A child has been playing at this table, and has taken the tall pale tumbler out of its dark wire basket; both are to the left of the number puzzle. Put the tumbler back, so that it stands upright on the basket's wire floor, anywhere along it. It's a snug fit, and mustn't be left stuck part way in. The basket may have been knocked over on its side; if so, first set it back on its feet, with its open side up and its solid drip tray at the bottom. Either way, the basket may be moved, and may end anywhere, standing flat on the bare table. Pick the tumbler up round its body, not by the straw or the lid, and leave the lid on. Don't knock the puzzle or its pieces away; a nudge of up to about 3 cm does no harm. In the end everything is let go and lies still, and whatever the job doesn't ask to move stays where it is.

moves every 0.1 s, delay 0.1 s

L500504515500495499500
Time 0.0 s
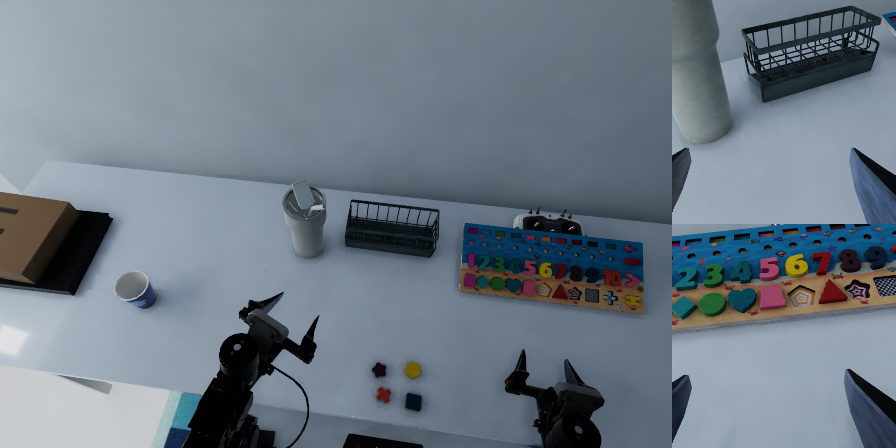C557 R608717304521519596597504478088 L478697325552526581583506445088

L499507530501490499500
L498504530502489498500
L498499531504489497500
L499500534504488496500
L499502536504487496500
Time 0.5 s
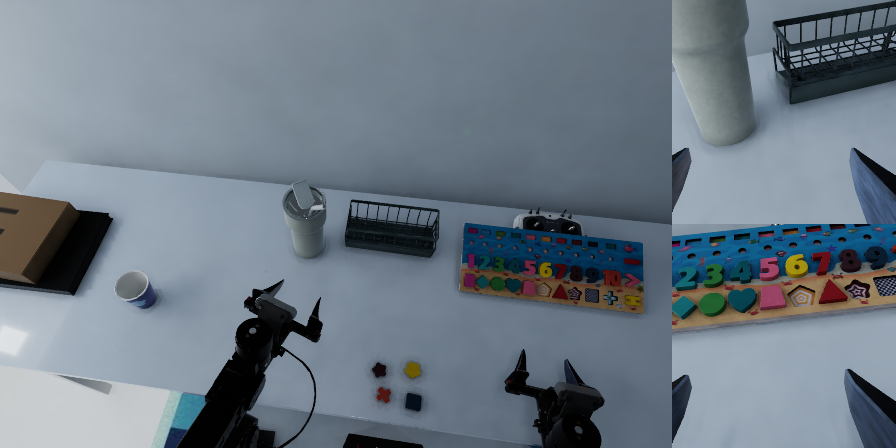C557 R608717304521519596597504478088 L478703339538528588591505459088

L499500537504486496500
L498499536505487496500
L498495533505488496500
L499494524504491497500
L500494520504493497500
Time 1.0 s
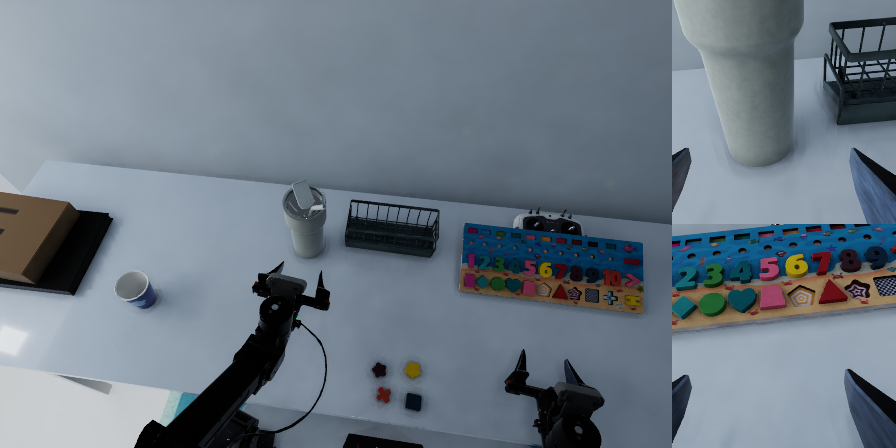C557 R608717304521519596597504478088 L477707353523526594597504475088

L500496517503494497500
L500496515503495498500
L500495512503495498500
L500496510502496498500
L500496509502497498500
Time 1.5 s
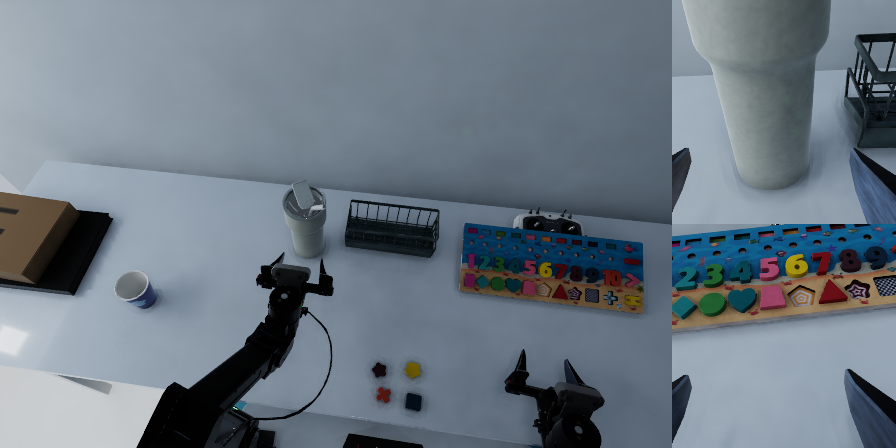C557 R608717304521519596597504478088 L477708360515524596599503484088

L500496509502497498500
L500496509502497498500
L499496508502497498500
L499496505502498499500
L500495503
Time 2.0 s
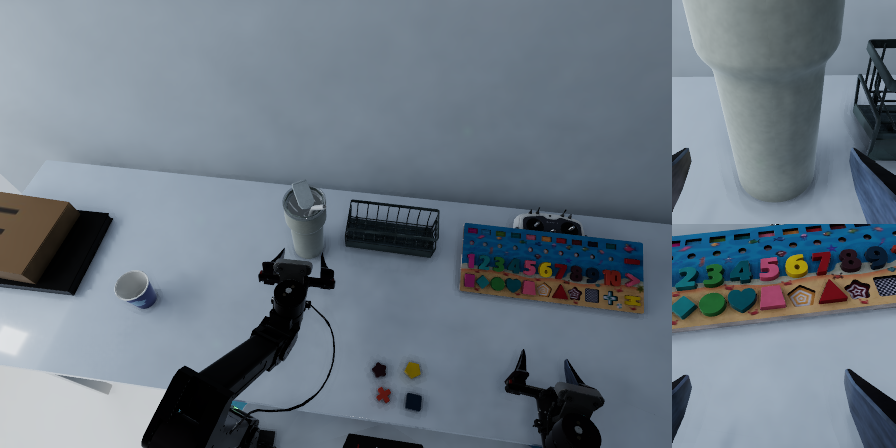C557 R608717304521519596597504478088 L477708363512523597599502488088

L500494502
L500495501
L500495501
L500495501
L500496501
L500498500
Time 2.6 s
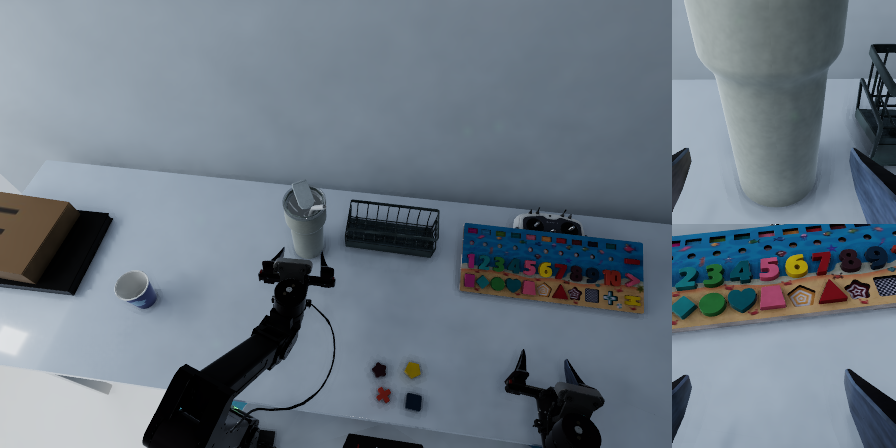C557 R608717304521519596597504478088 L477708364511522597599502488088

hold
hold
hold
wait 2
L501501512501500499500
L502502525
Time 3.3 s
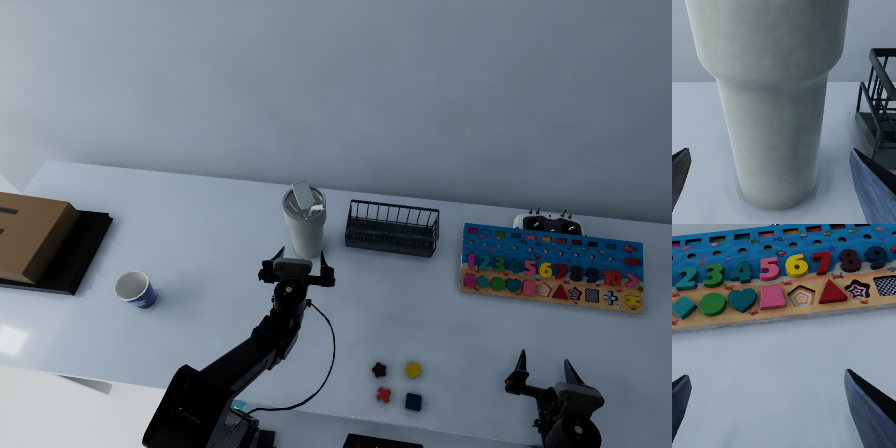C557 R608717304521519596597504478088 L477707364511521597599502489088

L503503531
L504502528501501499500
L503502518
L503502515
L503503515
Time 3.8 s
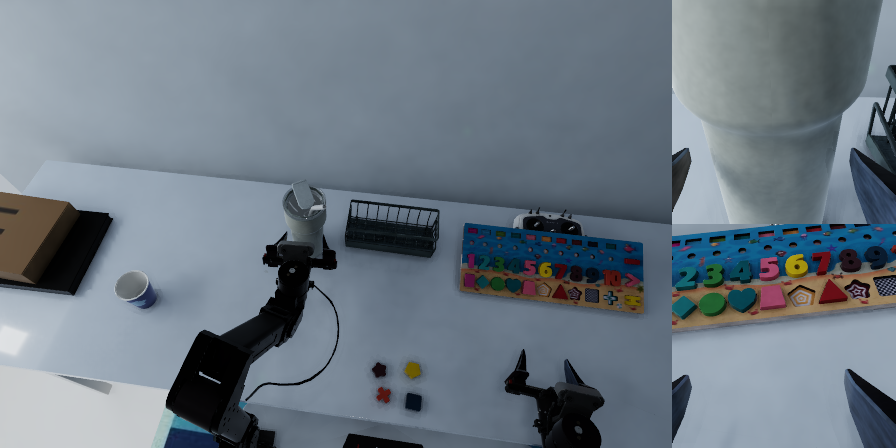C557 R608717304521519596597504478088 L478708376510520597599500490088

L502503514
L501502509
L502502508
L502502508
L502502508
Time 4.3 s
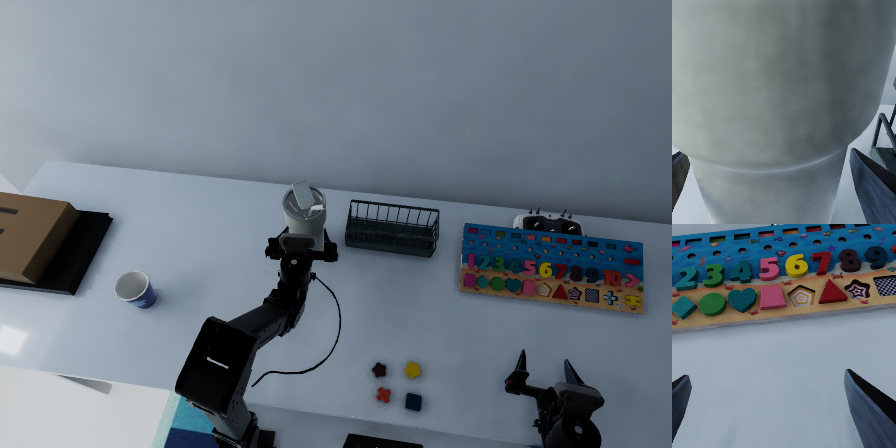C557 R608717304521519596597504478088 L479709381510520597599500490088

L501502508
L501503508
L501503508
L501502505500501500478
L501501502500501500478
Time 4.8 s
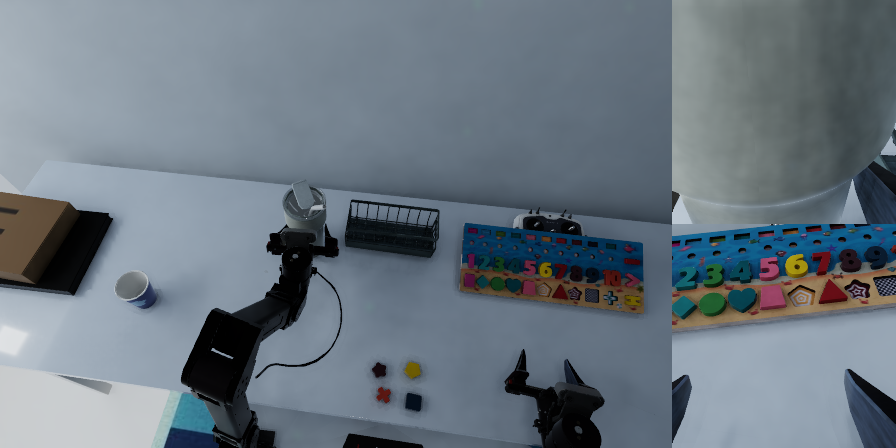C557 R608717304521519596597504478088 L479710384510520597599500490085

L501500501500501500485
L501501501500501500485
L501501501500501500485
hold
hold
hold
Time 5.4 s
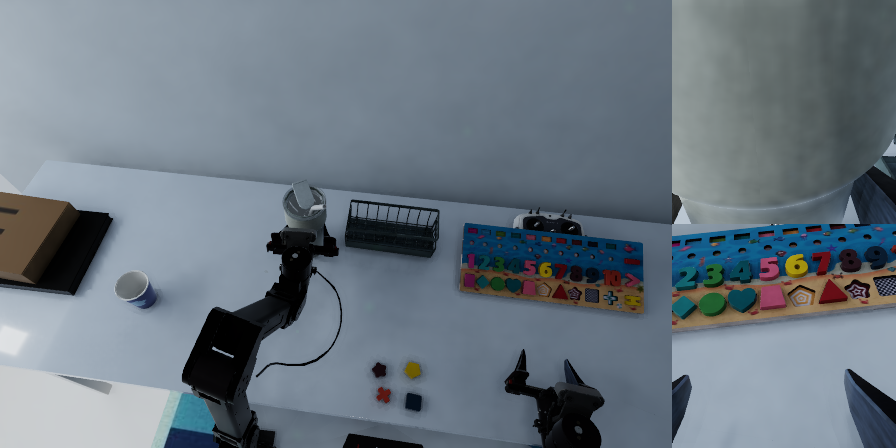C557 R608717304521519596597504478088 L479710385510520597599500489082

hold
hold
L500486499
L500472499
L506453500501502500490
L512433503506503498490
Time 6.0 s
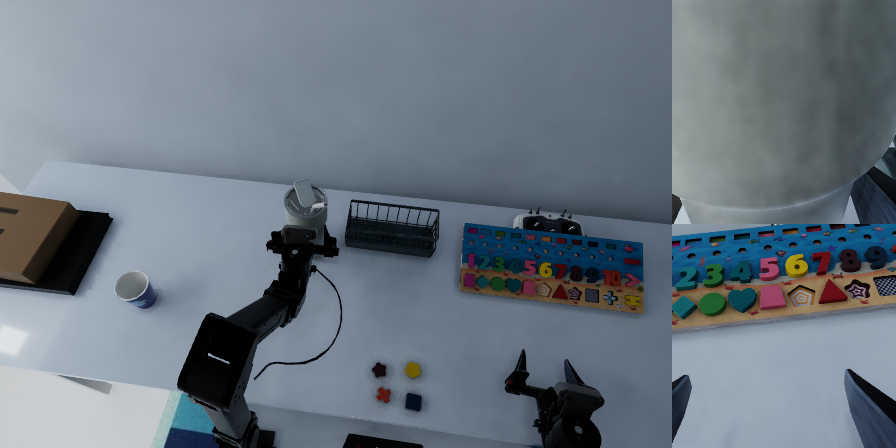C557 R608717304521519596597504478088 L480709384512526596599501487082

L518421505509504497490
L523423504508506497490
L532436504506509498490
L540445505505512498490
L543459506506513498490
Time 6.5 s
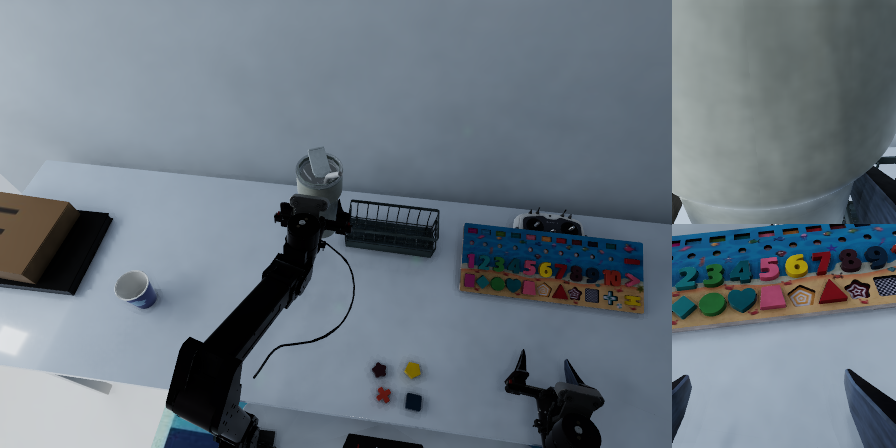C557 R608717304521519596597504478088 L491684387522524594597500477082

L541472506506512498490
L537478506505511498490
L535477506506510498490
L531474505508509497490
L527474504508507496490
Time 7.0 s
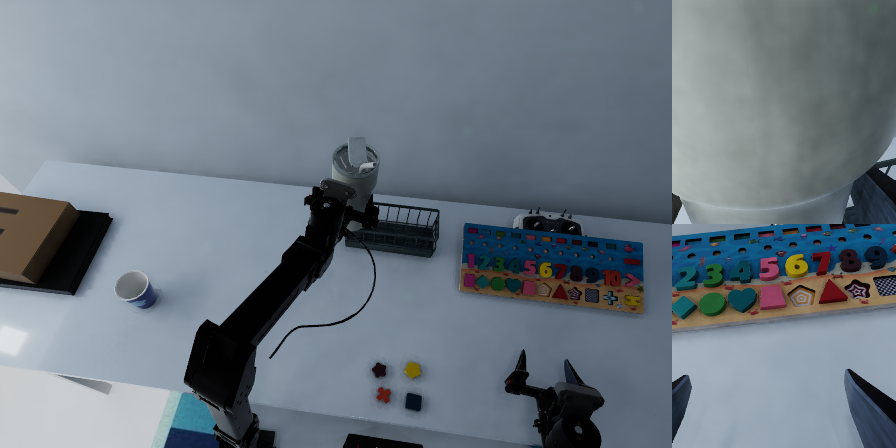C557 R608717304521519596597504478088 L509682390541526587591499458082

L521475504508506496490
L516473504508504496490
L512476503508503496490
L508478502508502496490
L506480502508501496490
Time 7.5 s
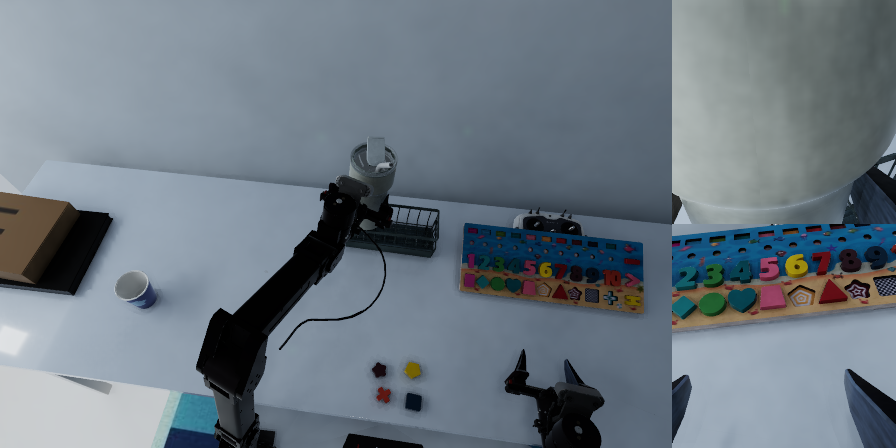C557 R608717304521519596597504478088 L518684391548527583587498450082

L506478502509501496490
L506479502509501496490
L506480502508501496490
L505480502508501496490
L504479501508501496490
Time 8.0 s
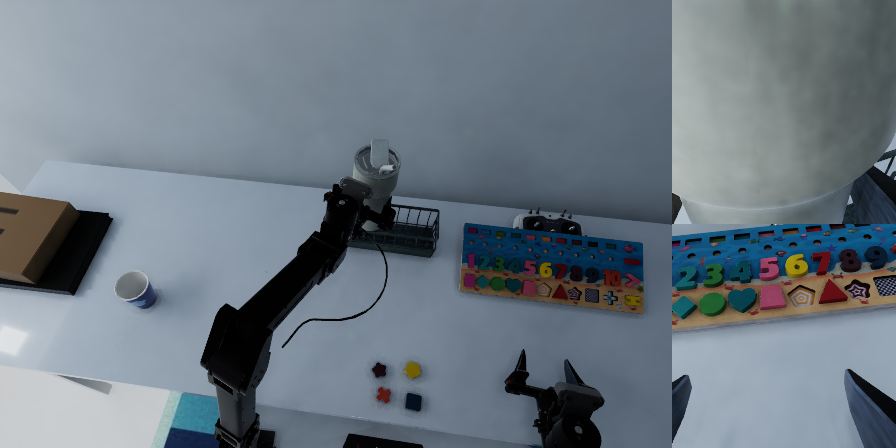C557 R608717304521519596597504478088 L520685391550526583586498449082

L502479500507500497490
L502479500507500497490
L501479500507500497490
L501479500507500497490
L501479500506500497490
L501480500506499497490
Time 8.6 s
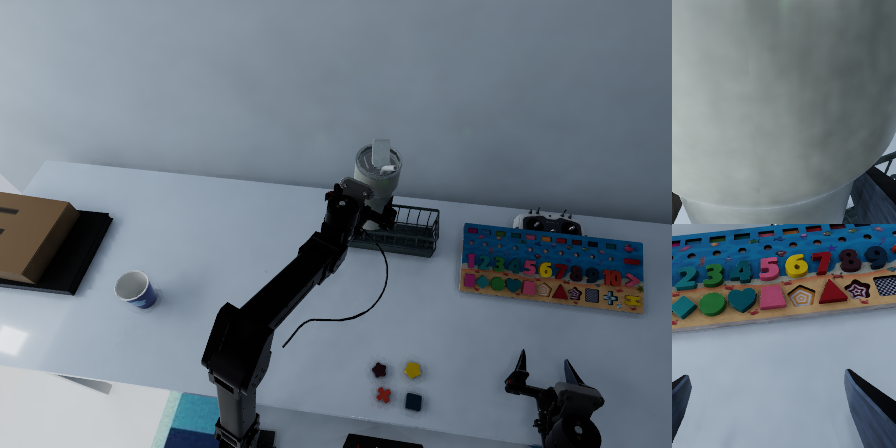C557 R608717304521519596597504478088 L521685392551524583585499448082

L500484500505499498490
L499486500504500498490
L498491501
L499495501
hold
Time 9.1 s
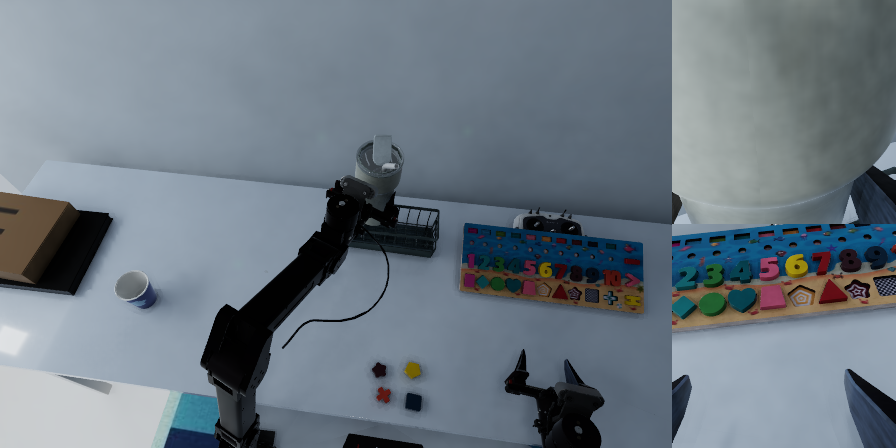C557 R608717304521519596597504478088 L521681391552519583585499447082

hold
hold
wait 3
L501508499
L502514499
L502519499
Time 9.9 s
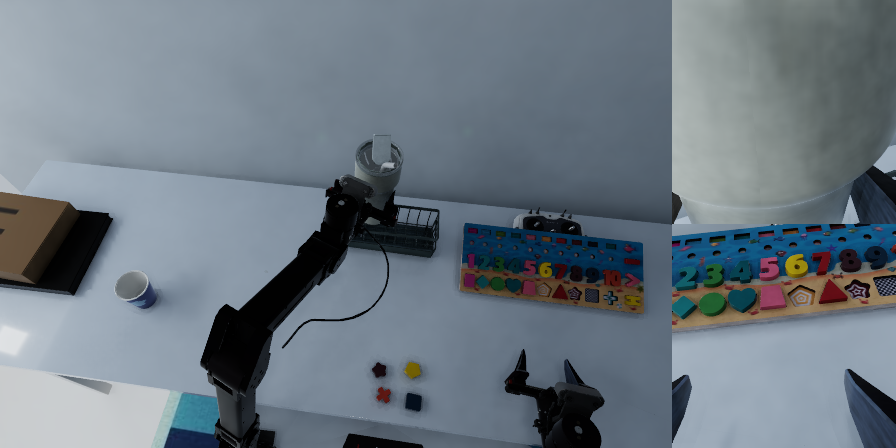C557 R608717304521519596597504478088 L521681392552518584585499448082

L502521500
L502526500
L502527500
L502521500
L502518500
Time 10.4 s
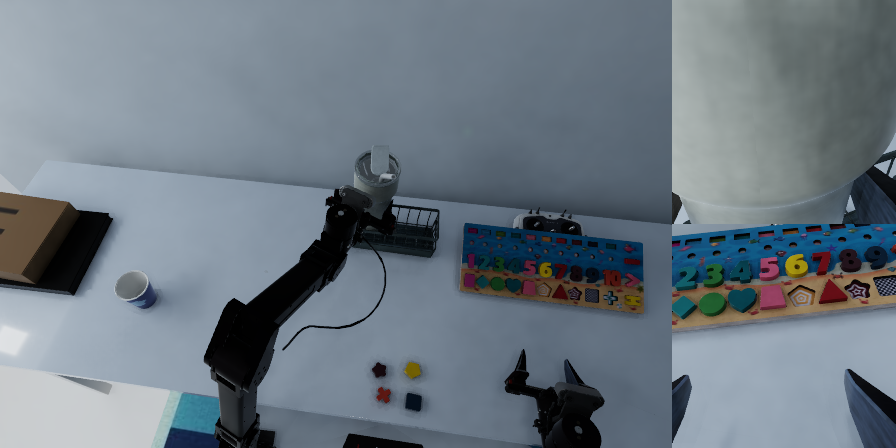C557 R608717304521519596597504478088 L521690391552519584585499447082

L502515500
L502516500
L501517500
L501513500
L501512500
